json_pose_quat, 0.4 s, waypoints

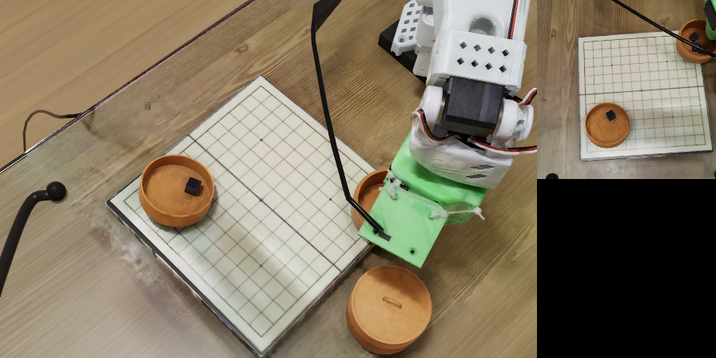R 156 103 54, -1 -1 -100, -28 96 -1, 4. Camera 396 202 567, -30 -34 -89, -75 66 0
{"arm": {"position": [0.156, 0.103, 0.054], "rotation": [0.005, 0.141, -0.990, 0.006], "gripper": 0.004}}

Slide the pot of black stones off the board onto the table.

{"arm": {"position": [0.140, 0.142, 0.054], "rotation": [0.008, 0.119, -0.993, 0.011], "gripper": 0.000}}
